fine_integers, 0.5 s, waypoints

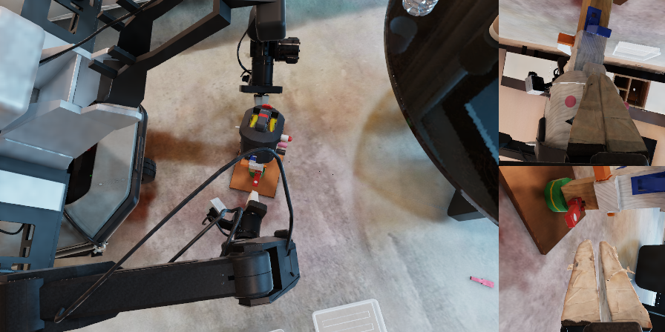R 308 -92 141, 11 87 -49, 38 42 83, 2. L 327 125 168, -3 -83 -56, 98 9 -18, 3. Camera 298 -308 987, 0 33 -94, 100 0 0
30767,-9184,14068,-5889,-25568,-15299,244,32696,12474,16780,15040,18168,-9924,252

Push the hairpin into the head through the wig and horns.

done
